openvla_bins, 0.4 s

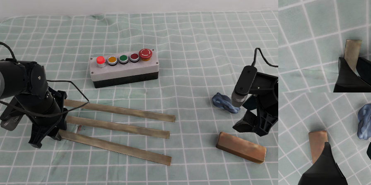R 236 53 512, -27 43 86, 54 -67 50, 61. L -201 97 568, 3 60 80, 25 -78 58, 21. Camera 517, -3 -60 -80

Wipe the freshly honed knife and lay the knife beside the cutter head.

128 112 138 128 136 138 158 128 128 128 128 128 128 0
